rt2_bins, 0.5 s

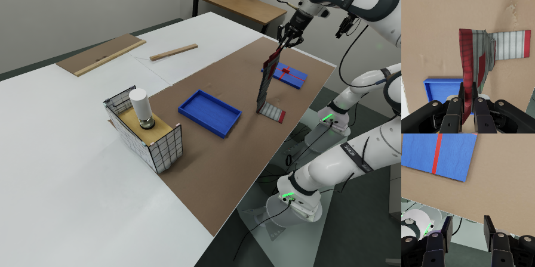R 311 -571 327, 0 0 -100, 34 -94 0, 40. L 471 102 366, 17 2 -99, -98 -6 -17, 12. Camera 264 981 717, 32 -49 -81, -74 -66 11

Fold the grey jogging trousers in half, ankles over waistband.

0 128 128 128 128 128 128 138 73 126 199 128 116 125 255
